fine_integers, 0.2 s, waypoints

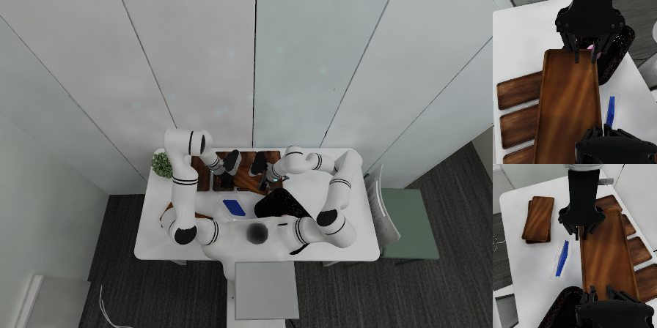R 255 -26 259, 11 32 -94, 94 -34 0, 17. L 270 101 227, -11 -32 -94, -95 32 0, 6. Camera -186 23 1305, 46 1 -89, -1 -100 -2
25535,-2623,25875,-23763,-16758,-4191,1747,27001,10059,22672,16664,-23144,2849,586

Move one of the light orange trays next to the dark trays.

25527,-2627,25867,-23764,-16767,-4188,1756,27620,8324,22782,16548,-23183,2837,0
